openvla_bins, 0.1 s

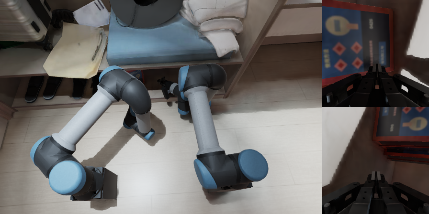R -9 -188 1355, -61 -39 69, -30 -69 -65, 1. L -222 -141 1334, -27 -57 78, 15 77 62, 1. Camera 1175, -1 -46 -89

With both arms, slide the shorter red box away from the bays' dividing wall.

128 128 128 128 128 128 1 126 129 128 128 128 128 0
